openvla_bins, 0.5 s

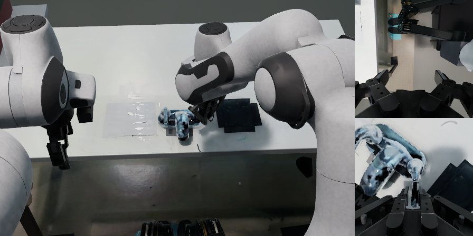R 88 -2 1338, 1 66 75, 78 -48 41, 17. L -235 65 956, 2 65 76, 9 75 -65, 85. Camera 1066, 0 -65 -76

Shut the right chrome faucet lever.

112 129 127 127 178 184 50 128 128 128 128 128 128 255
